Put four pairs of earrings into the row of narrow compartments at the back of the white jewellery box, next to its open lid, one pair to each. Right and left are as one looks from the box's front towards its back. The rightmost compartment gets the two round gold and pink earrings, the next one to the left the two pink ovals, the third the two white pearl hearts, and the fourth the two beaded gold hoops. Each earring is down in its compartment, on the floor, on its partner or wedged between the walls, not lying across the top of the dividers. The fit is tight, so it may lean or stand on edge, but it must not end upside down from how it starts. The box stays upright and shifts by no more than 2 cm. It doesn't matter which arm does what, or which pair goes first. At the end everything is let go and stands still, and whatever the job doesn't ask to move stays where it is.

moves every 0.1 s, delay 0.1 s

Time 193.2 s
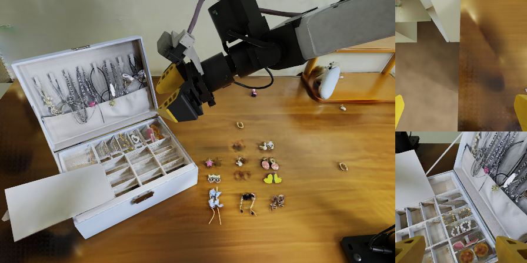C546 R487577343412547487486501599060 L378541338497589546600499509094

hold
hold
hold
hold
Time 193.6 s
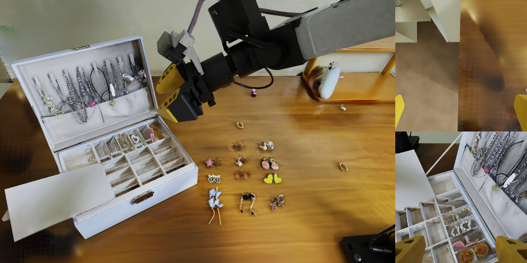C546 R487577343412547487486501599060 L378541338497589546600499509094

done
